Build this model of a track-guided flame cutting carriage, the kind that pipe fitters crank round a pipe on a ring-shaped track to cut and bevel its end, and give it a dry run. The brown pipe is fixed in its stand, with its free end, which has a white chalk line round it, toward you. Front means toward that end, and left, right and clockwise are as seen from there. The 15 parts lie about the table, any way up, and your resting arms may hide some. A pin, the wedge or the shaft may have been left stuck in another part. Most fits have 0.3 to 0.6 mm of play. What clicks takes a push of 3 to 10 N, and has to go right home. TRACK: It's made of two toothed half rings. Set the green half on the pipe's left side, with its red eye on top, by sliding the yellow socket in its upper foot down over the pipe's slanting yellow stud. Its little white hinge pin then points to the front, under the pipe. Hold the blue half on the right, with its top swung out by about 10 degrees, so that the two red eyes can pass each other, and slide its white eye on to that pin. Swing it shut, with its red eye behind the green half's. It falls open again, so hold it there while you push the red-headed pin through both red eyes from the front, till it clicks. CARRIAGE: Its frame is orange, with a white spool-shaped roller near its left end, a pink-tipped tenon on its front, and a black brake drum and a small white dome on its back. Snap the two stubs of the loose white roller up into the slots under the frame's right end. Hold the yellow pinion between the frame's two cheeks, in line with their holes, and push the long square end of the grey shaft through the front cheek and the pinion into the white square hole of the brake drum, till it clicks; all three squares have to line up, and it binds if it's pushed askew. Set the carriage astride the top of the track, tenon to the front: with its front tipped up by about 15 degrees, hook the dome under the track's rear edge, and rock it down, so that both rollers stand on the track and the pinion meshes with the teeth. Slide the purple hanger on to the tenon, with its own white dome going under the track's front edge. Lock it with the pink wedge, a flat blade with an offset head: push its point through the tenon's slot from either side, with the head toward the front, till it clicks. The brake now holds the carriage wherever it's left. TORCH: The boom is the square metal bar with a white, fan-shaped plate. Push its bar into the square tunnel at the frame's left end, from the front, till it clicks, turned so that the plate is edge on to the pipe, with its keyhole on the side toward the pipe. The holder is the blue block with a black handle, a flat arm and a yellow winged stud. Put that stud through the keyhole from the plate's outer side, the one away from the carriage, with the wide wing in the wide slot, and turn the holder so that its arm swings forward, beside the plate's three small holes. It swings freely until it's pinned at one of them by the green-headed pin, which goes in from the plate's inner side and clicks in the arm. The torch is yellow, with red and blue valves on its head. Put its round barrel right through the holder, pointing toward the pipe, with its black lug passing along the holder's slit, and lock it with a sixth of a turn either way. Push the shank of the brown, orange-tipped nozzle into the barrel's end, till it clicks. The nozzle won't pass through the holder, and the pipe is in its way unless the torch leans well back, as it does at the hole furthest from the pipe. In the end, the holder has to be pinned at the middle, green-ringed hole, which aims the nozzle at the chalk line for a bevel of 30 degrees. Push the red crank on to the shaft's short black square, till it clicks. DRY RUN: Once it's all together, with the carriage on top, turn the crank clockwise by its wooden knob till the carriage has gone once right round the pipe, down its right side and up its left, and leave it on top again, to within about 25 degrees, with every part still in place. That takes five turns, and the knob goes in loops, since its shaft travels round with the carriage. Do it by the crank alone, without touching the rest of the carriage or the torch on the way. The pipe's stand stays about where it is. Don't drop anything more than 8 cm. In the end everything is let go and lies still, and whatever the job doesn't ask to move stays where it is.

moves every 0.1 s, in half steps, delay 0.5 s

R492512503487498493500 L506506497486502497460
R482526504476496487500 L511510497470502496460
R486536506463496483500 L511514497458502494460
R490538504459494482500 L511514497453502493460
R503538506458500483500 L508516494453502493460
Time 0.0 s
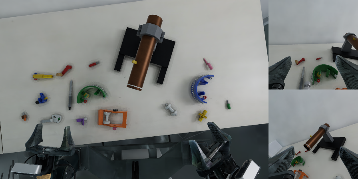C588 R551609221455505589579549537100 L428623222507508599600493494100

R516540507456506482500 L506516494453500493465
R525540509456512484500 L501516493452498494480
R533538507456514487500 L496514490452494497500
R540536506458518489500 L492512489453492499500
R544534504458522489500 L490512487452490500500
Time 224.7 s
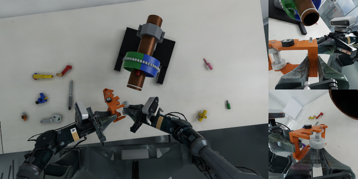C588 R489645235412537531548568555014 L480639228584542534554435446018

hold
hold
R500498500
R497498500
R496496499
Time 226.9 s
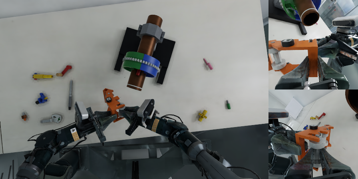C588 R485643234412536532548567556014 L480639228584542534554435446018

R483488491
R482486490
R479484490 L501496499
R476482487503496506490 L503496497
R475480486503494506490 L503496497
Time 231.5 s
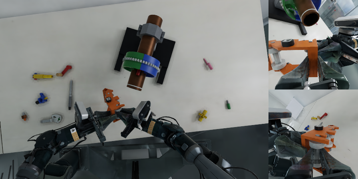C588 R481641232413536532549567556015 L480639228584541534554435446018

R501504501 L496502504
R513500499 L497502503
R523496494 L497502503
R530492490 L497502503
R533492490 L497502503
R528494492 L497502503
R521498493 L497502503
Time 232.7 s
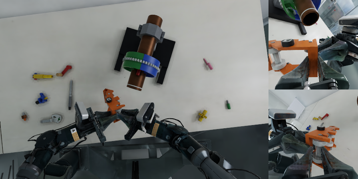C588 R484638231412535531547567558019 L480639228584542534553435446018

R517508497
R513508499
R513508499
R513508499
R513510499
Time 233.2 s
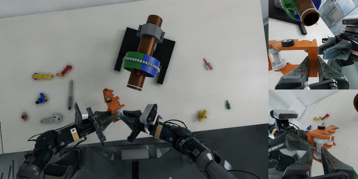C588 R487637230411534531546567558019 L480639228584542534554435446018

R510508501
R506504500
R503502500
hold
hold
hold
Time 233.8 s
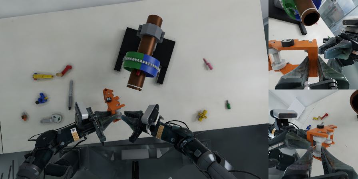C588 R488637229412535532547567557019 L480640228584542534554435446018

hold
R513492496
R527486493
R541474516497510500500
R547466538494520500500
R537472540494520500500
R537470545494524500500 L493500510508500508490
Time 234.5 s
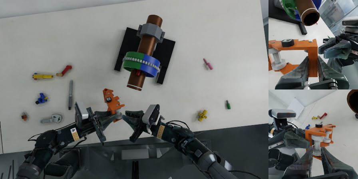C588 R489638229412536532548567556019 L480640228584542534554435446018

R538462555497530500500 L487498521517500517490
R537460557499530501500 L483500525521500521490
R541458558497532503500 L480498534525498525490
R547454561496536504500 L477496540528496525490
R541458552496532504500 L482494535525496523490
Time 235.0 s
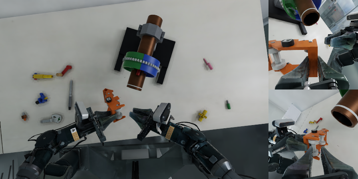C588 R497633233416537539553569550019 L480640228584542534554436446018

R547456552494534506500 L483492542527494524490
R552454552493538507500 L484488549530492527490
R542462542494532506500 L489488542524494521490
R548460540492534508500 L489484551525490523490
R557458540489538508500 L489484559528488525490
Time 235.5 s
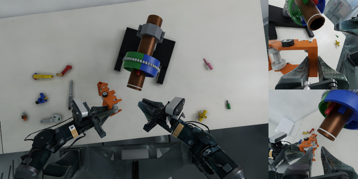C588 R506626244426538555562569536019 L476640235578548541562452438018

R542464531492530508500 L490486547521488521490
R547466527490530510500 L493490549520486525490
R554464526486534511500 L494496554520486531490
R564460521480540514500 L496502555518486538490
R566460516477540517500 L497506551514484542490
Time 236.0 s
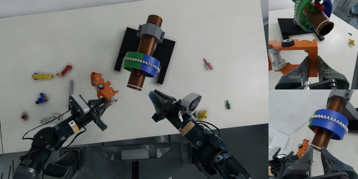C588 R516620252439539569567572518019 L473639244568552552570474434018

R561466504475538520500 L503518531504488547490
R555472496473534518500 L508528514497492548490
R547476487470530518500 L511530497491494542490
R530482490479520513500 L510524487489500531490
R525482486479520516500 L513528476483502531490
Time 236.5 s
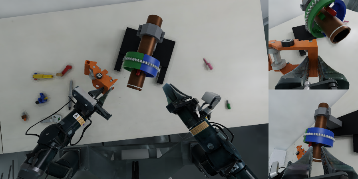C588 R528613256455543578564577494019 L472637255552556564578500437018

R525482480473520518500 L523536458476508532490
R528480472469522523500 L531540443473512535490
R524480468465522524500 L535540434470518535490
R521482465465520524500 L537538427469520531490
R514486477476514516500 L523524446477514520490
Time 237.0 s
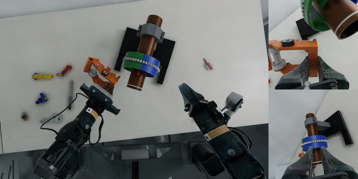C588 R538610254467554578550580466019 L475642257533569564576521439018

R504490487487508510500 L523522443477516520490
R499492496496504504500 L527522436476518521490
R499490501 L523518446480516517490
R497490503 L526518438477518517490
R497490503 L528520432476520518490
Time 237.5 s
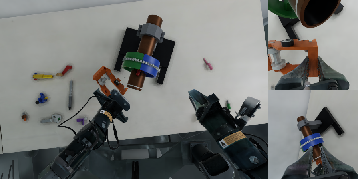C588 R543607249471565570534576444019 L481649247522585549565524428018

R497492503 L523514441480516517490
R499496501 L526514435477520517490
L530516431476522518490
L523512443479520516490
L526514438480522517490
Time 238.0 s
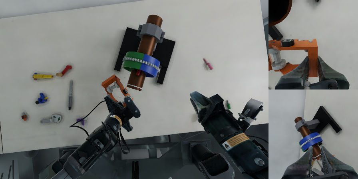C588 R544607247471568567528574438019 L487654235516594532552519417018

L526514435479522518490
L521510442482520516490
L518510445483518514490
L514508452486516514490
L509506460487512513490
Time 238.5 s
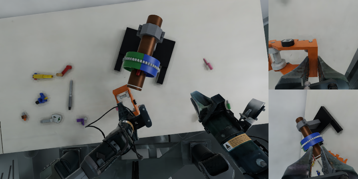C588 R544606247471567568528574439019 L494657224510598516537511408018

L501510470490508510490
L496516479494504508490
L493512484496502507490
L493512487
L492514489
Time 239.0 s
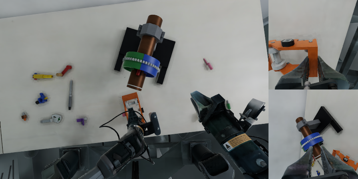C588 R544606247471567568528574439019 L500660215504600505524504403018

L492516489
L493514490
L490512490
L489512489
L487514487
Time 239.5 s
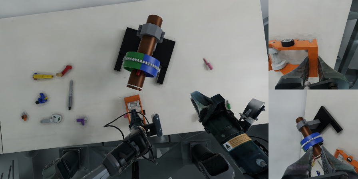C588 R544606247471567568528574439019 L501662213502600502521501402018

L487516487
L487512487
L487508487
L487506487
L487504487
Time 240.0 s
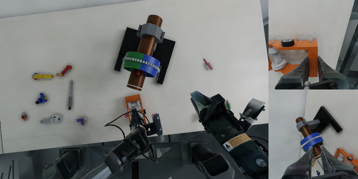C588 R544606247471567568528574439019 L502664214502600502521502402018

L487504487
L489502489
L492500492
L496500496
L497498497
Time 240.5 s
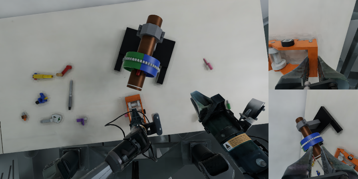C588 R544606247471567568528574439019 L502666214502600502521502402018

L497498497
hold
hold
hold
hold
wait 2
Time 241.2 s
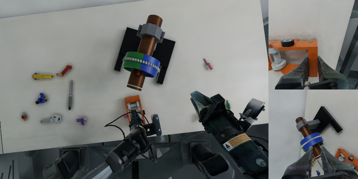C588 R544606247471567568528574439019 L501666212501600501520501402018

L499500501500500500517
L501500501501500499517
L501500501501500499513
hold
L499504501
hold
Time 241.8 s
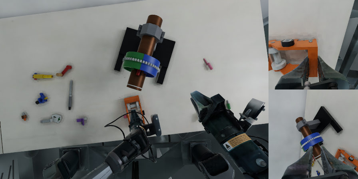C588 R544606247471567568528574439019 L500666212500600501520501402019

hold
L500492500
L500478500
L500468500
L501460501
L504458504
L504458504
L504468504
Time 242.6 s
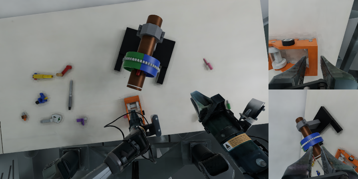C588 R544606247471567568528574439019 L500665212501600501521501402034

L506480506
L506488506
L506490506
L506492506
L506492506
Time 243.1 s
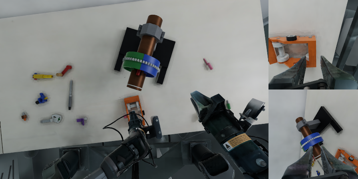C588 R544606247471567568528574439019 L500659212500600501521501402034

L504492504
L503494503
hold
hold
hold
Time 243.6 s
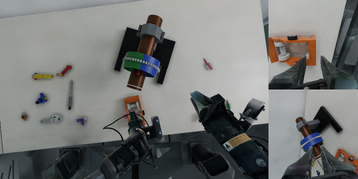C588 R544606247471567568528574439019 L500658212501600501521501402034

hold
R520522503493506499517
R541546507484514499517
R552562507480520497508
R558574501476522499500
R559578497473522499500
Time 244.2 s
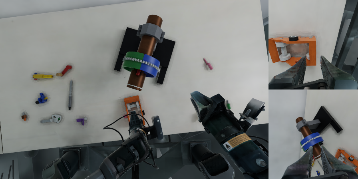C588 R544606247471567568528574439019 L501657212501600501521501402034

R557572494475522500500
R555572487473522501500
R557572483475524503500
R554568480475522503500
R552568476473522504500
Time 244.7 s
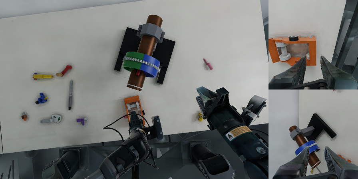C588 R551613249478573565523569431035 L501657212501600501521501402034

R552570470473522507500
R547564470476520507500
R544564465475522508500
R544566459473524510500
R535558462476522510500
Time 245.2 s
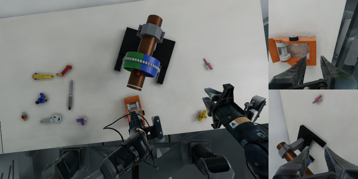C588 R564627247489583554509555417035 L501657212501600501521501402034

R534560455475522511500
R535562451475526514500
R527552456479522513500
R523554449476524516500
R521556442475526517500
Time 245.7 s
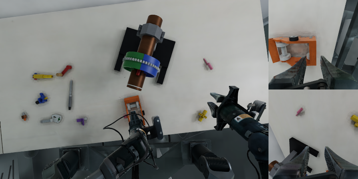C588 R574637242493590543494543410035 L501657212501600501521501402034

R514546452479520516500
R509542452482520516500
R504538453483520517500
R503538452483520517500
R499528462486514514500
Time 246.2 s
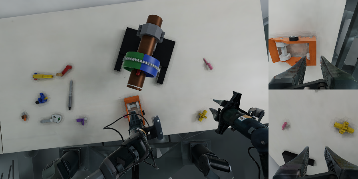C588 R582648234492595530474527407035 L501657212501600501521501402034

R494524466487514513500
R493522467489512514500
R492522469490512513500
R490520470490512513500
R490518473492510511500
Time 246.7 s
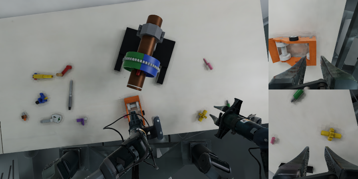C588 R585655226488597521460514410035 L501657212501600501521501402034

R490516473492510511500
R490516473492510511500
R489514477492508511500
R487512482494506508500
R487508484496504507500
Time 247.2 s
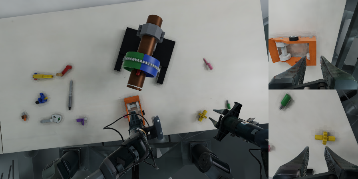C588 R586658222484597517452508412035 L501657212501600501521501402034

R487506487494502506500
R489506489496502504500
R489506489497502506500
R492506492
R494502494
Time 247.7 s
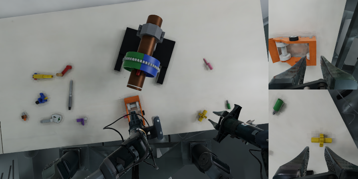C588 R586659220482597515448503414035 L501657212501600501521501402034

hold
hold
hold
hold
hold
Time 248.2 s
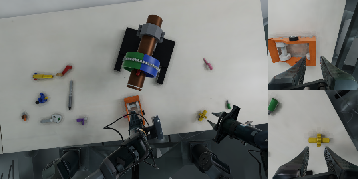C588 R585660219480597514448501415035 L501657212501600501521501402034

R493512499
R487522499497500500500
R490522501
R496520507
R499520510
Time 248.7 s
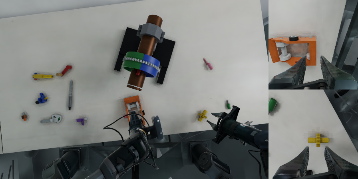C588 R585660218479597514448501415035 L501657212501600501521501402034

R500516508
R501516510
R501516510
R500518508
R500512508
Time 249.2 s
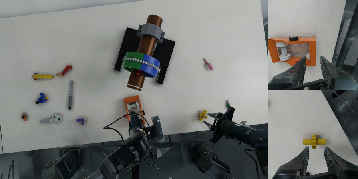C588 R582663217478597511448498414035 L501657212501600501521501402034

R501508507
R503506508
R501508507
R501508507
R501506507
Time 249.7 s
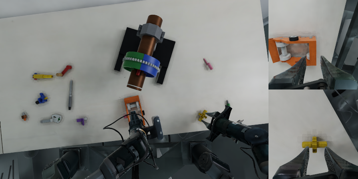C588 R581667217478597511447497415035 L501657212501600501521501402034

R503504506
R503502506
R503502506
R503502506501498496465
R501502504503498497465
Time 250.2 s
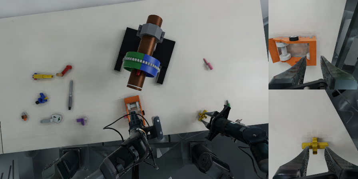C588 R581668218478597511447498415035 L501657212501600501521501402034

R503500503501500499481
R501500501500500500492
R501500501500500500492
R501500501500500500492
hold
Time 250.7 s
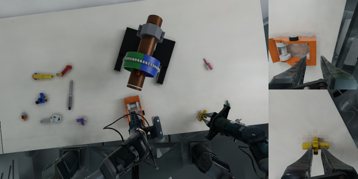C588 R581668218478597512448499415015 L501657212501600501521501402034

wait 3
L482494524503488497505
L465488547506478492505
L453486561507472490500
L441492565510470490500
L436494564511470489500
L435496559511470489500
L432500556511470489500
L429502554513472490500
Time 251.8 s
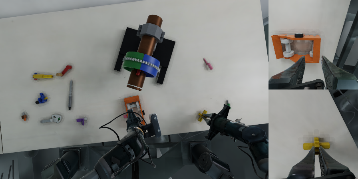C588 R581668218479597512448499415009 L498655215503600503527502404038

L425504552513472490500
L449504537510480493500
L448506532510480493500
L438508534511478492500
L422510538514474492500
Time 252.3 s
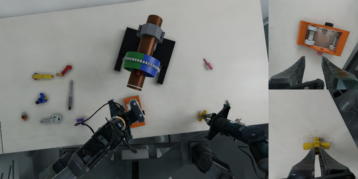C588 R581668218479597512448499415009 L485653227509599512547506412038

L442510530511480494500
L442512524511480494500
L434514524511478494500
L419516527514474494500
L438512523511480497500
